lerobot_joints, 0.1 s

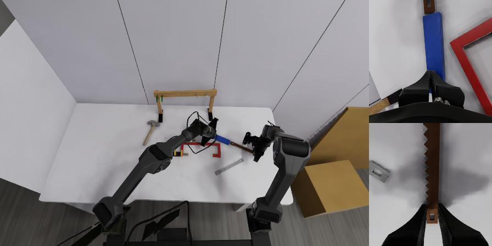R joints -14 112 -58 2 37 -78, 315 -378 14, 0 0 -100, 88 -47 0, 17. L joints -47 153 -131 -4 40 -97, 427 -159 26, 30 -43 -85, -73 47 -49, 0. Camera -120 3 1015, 53 0 -85, -1 -100 -1
{"right_j1.pos": -13.7, "right_j2.pos": 111.9, "right_j3.pos": -58.0, "right_j4.pos": 1.7, "right_j5.pos": 37.3, "right_j6.pos": -78.1, "right_grip.pos": 17, "left_j1.pos": -47.3, "left_j2.pos": 152.8, "left_j3.pos": -131.1, "left_j4.pos": -4.5, "left_j5.pos": 40.2, "left_j6.pos": -97.2, "left_grip.pos": 0}

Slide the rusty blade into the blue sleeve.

{"right_j1.pos": -12.5, "right_j2.pos": 112.5, "right_j3.pos": -59.1, "right_j4.pos": 2.0, "right_j5.pos": 38.6, "right_j6.pos": -77.4, "right_grip.pos": 0, "left_j1.pos": -47.3, "left_j2.pos": 153.9, "left_j3.pos": -130.4, "left_j4.pos": -4.7, "left_j5.pos": 39.5, "left_j6.pos": -96.6, "left_grip.pos": 0}
